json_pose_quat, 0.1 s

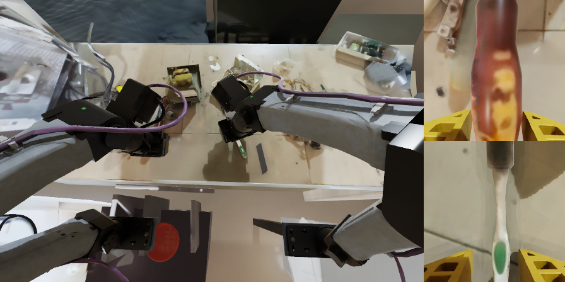R 304 -40 14, 23 10 -97, 39 -92 0, 32. L 230 186 75, 23 -2 -97, -2 -100 1, 35. Camera 67 11 548, 36 3 -93, 3 -100 -2
{"right": {"position": [0.304, -0.040, 0.014], "rotation": [0.025, -0.973, -0.196, -0.122], "gripper": 0.032}, "left": {"position": [0.230, 0.186, 0.075], "rotation": [0.007, 0.993, -0.011, 0.115], "gripper": 0.035}}

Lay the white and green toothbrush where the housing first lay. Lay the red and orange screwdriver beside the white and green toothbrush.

{"right": {"position": [0.303, -0.045, 0.050], "rotation": [0.023, -0.974, -0.188, -0.126], "gripper": 0.033}, "left": {"position": [0.217, 0.133, 0.117], "rotation": [0.001, 0.992, -0.017, 0.124], "gripper": 0.000}}
